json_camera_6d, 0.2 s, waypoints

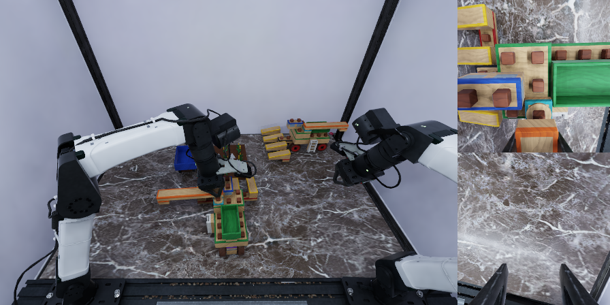R 336 77 615, -10 44 89, 96 -19 20, 43. L -34 110 614, 19 74 65, 7 65 -76, 31. Camera 660, -1 -76 -65
{"right": {"position": [0.336, 0.077, 0.615], "rotation": [-0.259, -0.877, 0.406, 0.961, -0.191, 0.200], "gripper": 0.043}, "left": {"position": [-0.034, 0.110, 0.614], "rotation": [0.979, -0.188, -0.075, 0.067, 0.651, -0.756], "gripper": 0.031}}

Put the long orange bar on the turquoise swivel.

{"right": {"position": [0.336, 0.077, 0.615], "rotation": [-0.259, -0.877, 0.405, 0.961, -0.191, 0.200], "gripper": 0.043}, "left": {"position": [-0.037, 0.111, 0.615], "rotation": [0.981, -0.181, -0.065, 0.069, 0.648, -0.759], "gripper": 0.000}}
